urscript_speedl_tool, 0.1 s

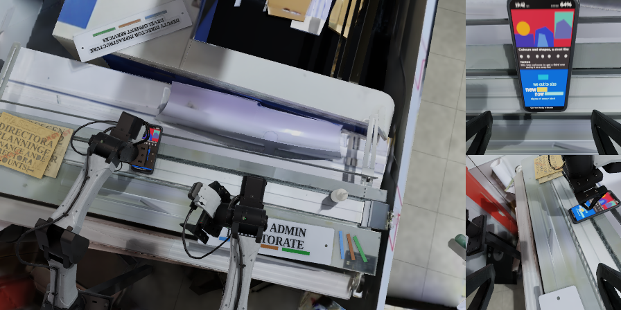R -103 967 45, -81 57 17, 39 28 88, 98. L -299 1131 222, 2 99 13, 98 1 -22, 97. Camera 1223, 0 98 19, 100 0 0

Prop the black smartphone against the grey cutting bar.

speedl(in_tool([0.000, 0.000, 0.000, 0.00, 0.00, 0.00]), a=5) # right
rq_move(1) # right
speedl(in_tool([0.000, -0.001, -0.009, -0.02, 0.03, 0.00]), a=5) # left
rq_move(1) # left
